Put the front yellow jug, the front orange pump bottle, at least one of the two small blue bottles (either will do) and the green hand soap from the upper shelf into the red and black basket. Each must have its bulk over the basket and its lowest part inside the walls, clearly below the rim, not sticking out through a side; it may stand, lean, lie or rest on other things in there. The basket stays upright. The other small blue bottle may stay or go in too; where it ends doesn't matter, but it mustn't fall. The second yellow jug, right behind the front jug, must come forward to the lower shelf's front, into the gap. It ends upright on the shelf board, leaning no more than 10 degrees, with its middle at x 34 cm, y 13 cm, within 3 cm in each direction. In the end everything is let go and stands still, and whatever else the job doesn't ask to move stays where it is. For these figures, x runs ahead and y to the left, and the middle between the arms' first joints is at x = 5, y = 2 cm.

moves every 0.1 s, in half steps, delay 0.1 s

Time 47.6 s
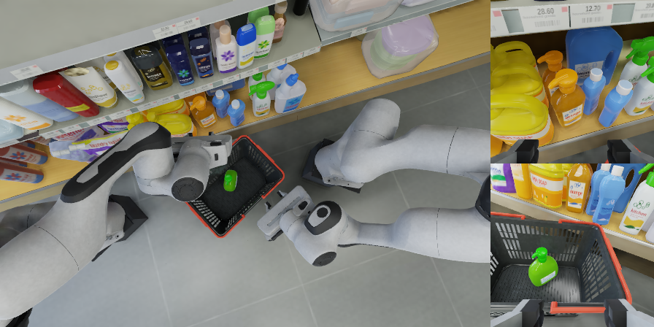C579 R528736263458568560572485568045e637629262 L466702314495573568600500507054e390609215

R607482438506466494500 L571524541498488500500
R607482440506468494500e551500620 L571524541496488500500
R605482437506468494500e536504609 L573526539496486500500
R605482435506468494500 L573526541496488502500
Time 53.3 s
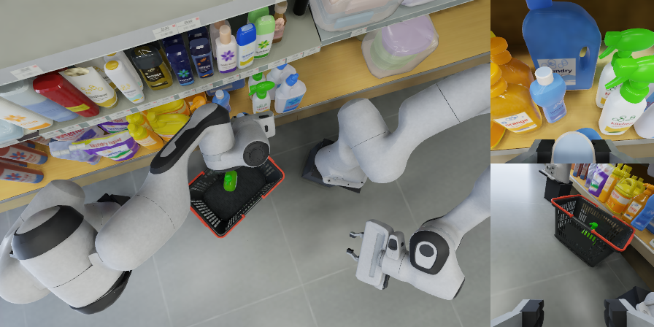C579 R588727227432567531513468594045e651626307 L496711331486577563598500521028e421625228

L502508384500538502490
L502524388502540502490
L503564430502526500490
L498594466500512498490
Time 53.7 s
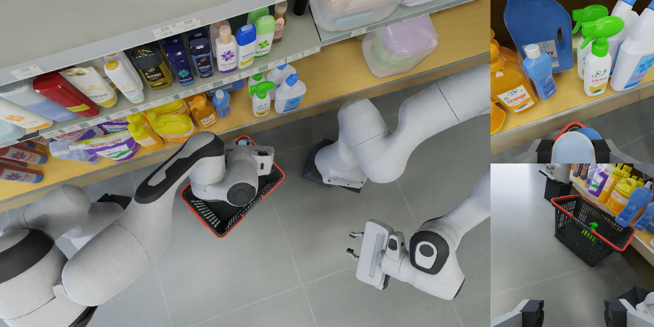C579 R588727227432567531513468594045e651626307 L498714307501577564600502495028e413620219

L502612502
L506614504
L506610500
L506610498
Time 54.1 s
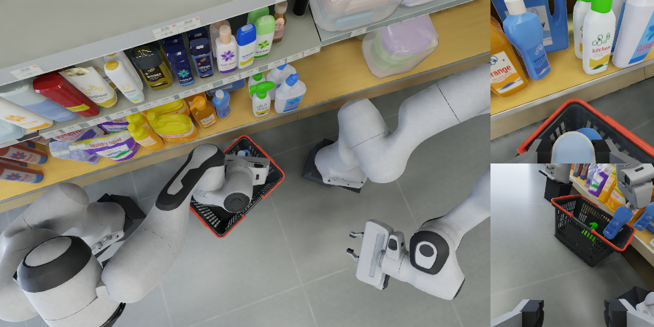C579 R588727227432567531513468594045e651626307 L497736305504577564600502492028e422631215

L504602502
L504594502
L506566502
L504548500
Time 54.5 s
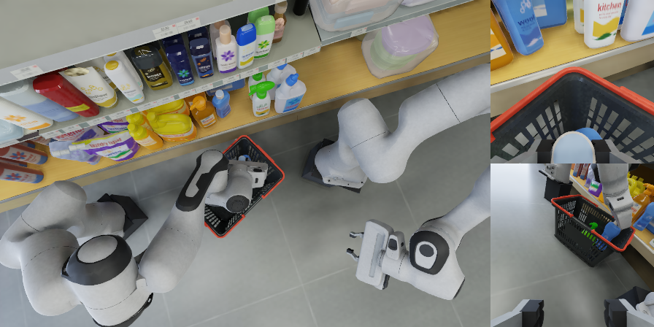C579 R588727227432567531513468594045e651626307 L497757305504577564600502491028e431644215

L502530500
L500528502
L500518502500500500516
L500510502500500500516
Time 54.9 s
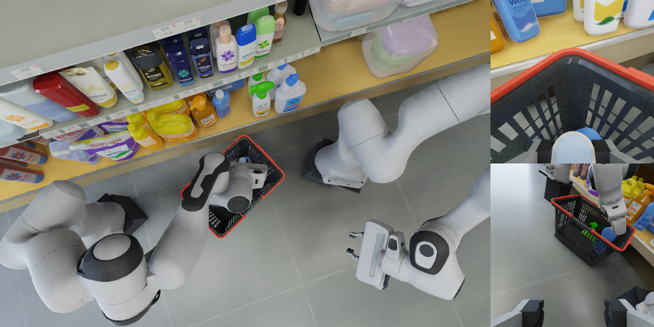C579 R588727227432567531513468594045e651626307 L497763305504577564600502491029e434649215

L500502500500500498513
L498504500
L496506500
L496506500
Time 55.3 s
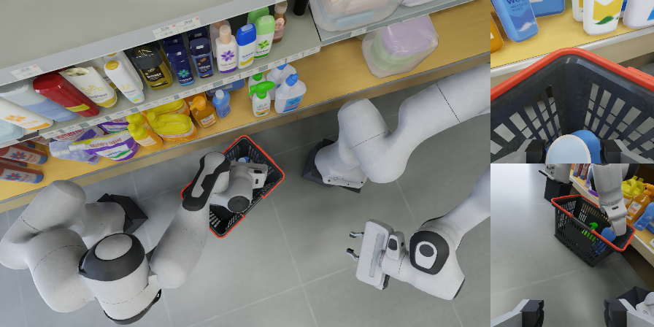C579 R588727227432567531513468594045e651626307 L498763305504576564600502491042e434650215

L498504500
hold
hold
hold
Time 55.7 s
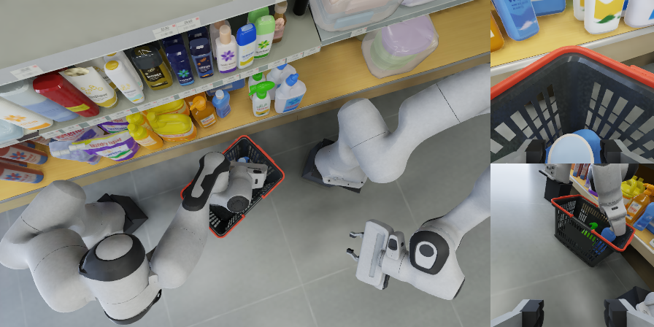C579 R588727227432567531513468594045e651626307 L498763305504576564600502491042e434650215

L500490500
L500478500
L500450500
L496430498
L496422500
L494426502
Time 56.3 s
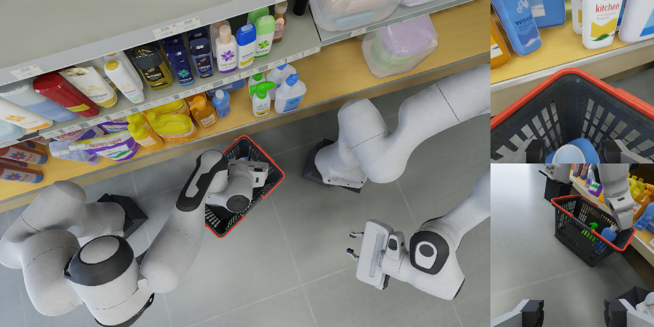C579 R588727227432567531513468594045e651626307 L498753305505576564600501491042e430644215

L485436511
L477440514502500502500
L450434526508500501524
L429428533512500499524
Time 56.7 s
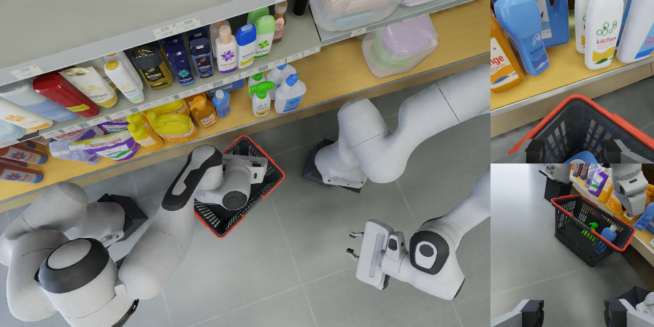C579 R588727227432567531513468594045e651626307 L495739308504576565600501492047e424635213

L411424538512502499513
L409426540510502499500
L413424544512500499500
L413424542512500499500
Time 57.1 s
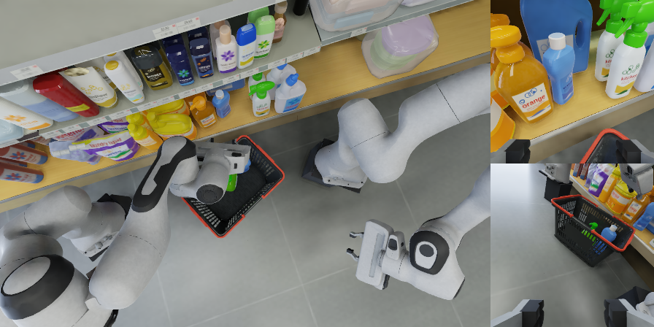C579 R588727227432567531513468594045e651626307 L478724317505569572600501492067e416628208

L415428540512502499500
L415428544512502499500
L438448556510502499500
L461466561506500498500
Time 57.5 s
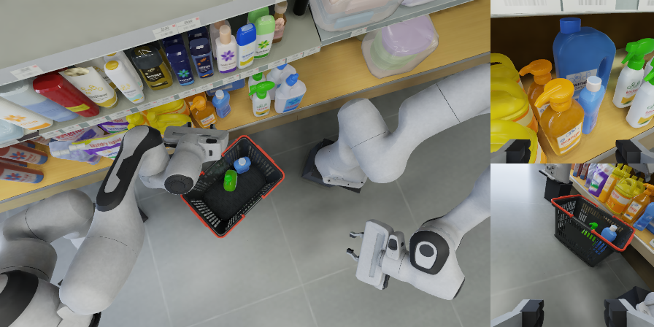C579 R588727227432567531513468594045e651626307 L462710325506564577600500492066e409625204

L488490551
L499498536
L507506511
L502504502
